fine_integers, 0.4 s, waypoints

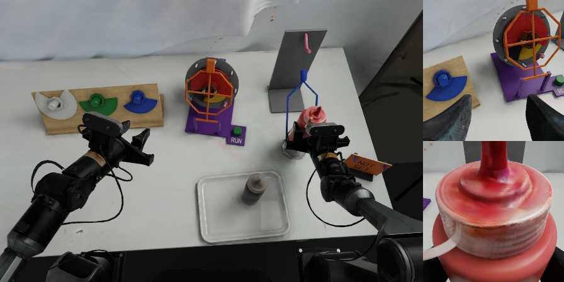R 363 -284 154, 91 3 -40, 3 -100 0, 67. L 298 166 278, 78 -36 -51, -42 -91 0, 45. Camera -5 -8 871, 42 0 -91, -2 -100 -1
36291,-28378,15391,-26172,-465,-17073,6725,29793,16604,27825,24983,-5522,14235,4549

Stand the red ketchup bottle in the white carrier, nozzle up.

36212,-28353,12495,-26170,-413,-17140,5033,29741,16639,27731,25038,-5530,14218,4601
